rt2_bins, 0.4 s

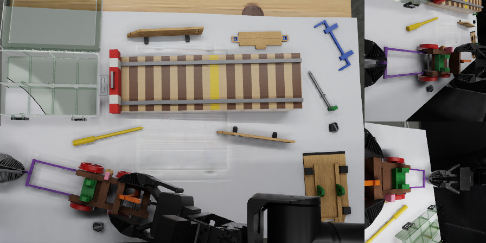R 191 62 74, 21 83 -51, 97 -25 -1, 60. L 243 266 30, -23 -83 -51, -97 26 1, 4. Camera 295 -1 699, 7 -10 -99, -1 -100 9

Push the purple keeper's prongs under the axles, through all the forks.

0 128 128 128 128 128 128 202 127 127 128 128 128 128 255
